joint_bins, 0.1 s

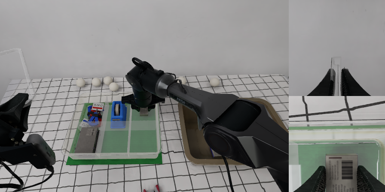R joints 43 144 -126 -14 64 47, 443 35 30, 30 -1 -96, -1 -100 1, 30. L joints 5 40 -9 19 -29 70, 267 283 270, 100 -6 0, 0 0 -100, 6. Camera 13 18 546, 69 2 -73, 0 -100 -3

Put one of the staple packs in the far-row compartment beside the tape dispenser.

128 128 127 129 129 127 114 128 128 128 128 128 128 0
